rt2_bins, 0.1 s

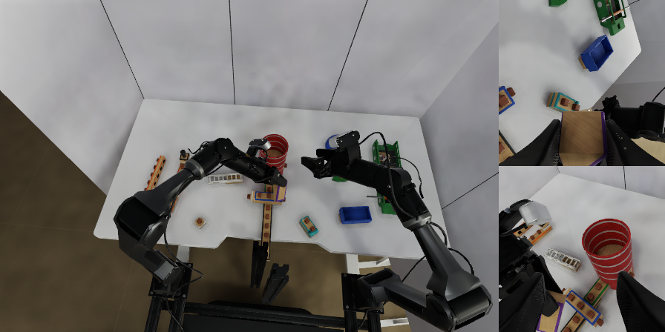R 277 -95 313, 54 67 -51, 63 -72 -29, 54. L 250 -14 205, -4 -77 -63, -40 -57 72, 31. Camera -149 49 993, 49 3 -87, 7 -100 1

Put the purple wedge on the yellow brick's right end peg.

0 128 128 128 128 128 128 113 139 125 138 110 150 145 255
